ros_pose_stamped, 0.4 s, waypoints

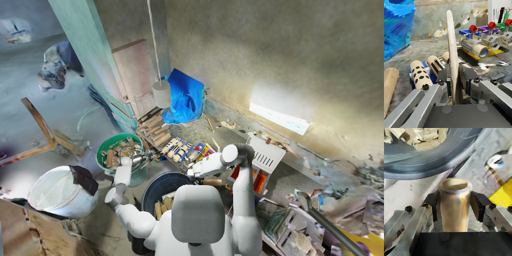R 417 -51 107, 15 -12 -98, 99 2 15, 44. L 647 294 160, 50 -83 -24, -85 -52 0, 15. Camera -110 18 1335, 67 2 -74, 4 -100 1
right_pose: {position: {x: 0.4165, y: -0.0515, z: 0.1071}, orientation: {x: 0.701, y: 0.706, z: 0.011, w: 0.098}}
right_gripper: {position: 0.0439}
left_pose: {position: {x: 0.6471, y: 0.2942, z: 0.1597}, orientation: {x: 0.688, y: -0.385, z: 0.535, w: 0.302}}
left_gripper: {position: 0.0149}

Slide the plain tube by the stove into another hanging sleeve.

right_pose: {position: {x: 0.4346, y: 0.0152, z: 0.1027}, orientation: {x: 0.519, y: 0.845, z: 0.062, w: 0.114}}
right_gripper: {position: 0.0000}
left_pose: {position: {x: 0.6470, y: 0.2943, z: 0.1596}, orientation: {x: 0.688, y: -0.385, z: 0.535, w: 0.302}}
left_gripper: {position: 0.0000}
